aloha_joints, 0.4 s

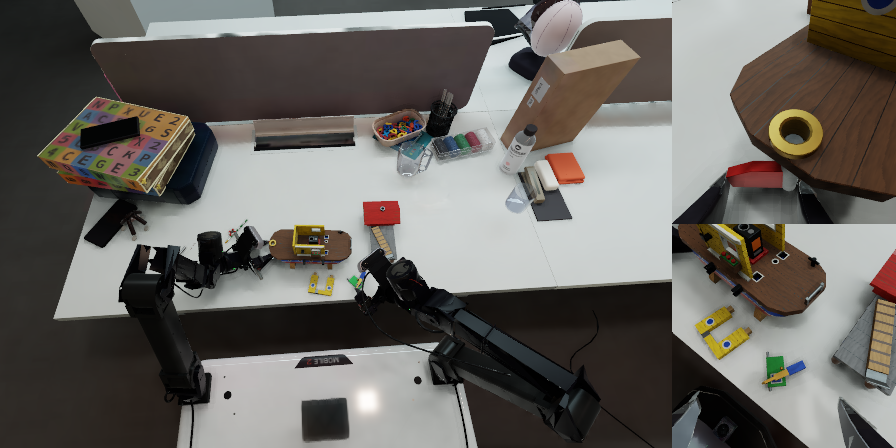R joints 41 46 28 -24 4 2, 208 -140 120, 58 43 -69, 59 -81 -1, 87. L joints -7 111 36 38 48 31, 365 133 17, 44 -79 -42, -87 -49 0, 40. Camera -124 -36 981, 50 -3 -87, -7 -100 -1
[-0.118, 1.945, 0.632, 0.661, 0.832, 0.549, 0.46, 0.720, 0.796, 0.480, -0.417, 0.076, 0.042, 0.99]

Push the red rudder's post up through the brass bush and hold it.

[-0.119, 1.939, 0.629, 0.670, 0.837, 0.546, 0.33, 0.720, 0.796, 0.480, -0.417, 0.076, 0.042, 1.00]
